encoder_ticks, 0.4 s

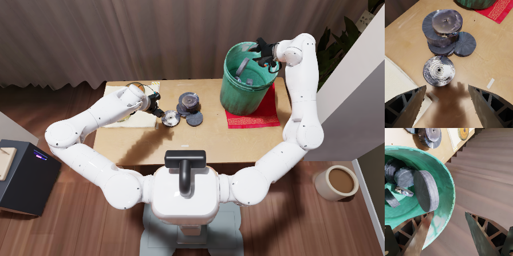R joints 7 -37 24 -60 0 -44 70, 610 -295 456, 58 49 -65, 33 59 74, 45. L joints -23 -33 33 -103 -89 46 -12, 471 154 201, 30 -36 -88, -77 -64 0, 58. Camera -191 -34 1238, 47 1 -88, 0 -100 -2
2131,1628,2325,1368,2045,1544,2843,45,1791,1673,2418,871,1039,2568,1914,58

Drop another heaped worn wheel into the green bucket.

2135,1623,2326,1377,2054,1538,2847,51,1791,1673,2418,871,1039,2568,1914,58
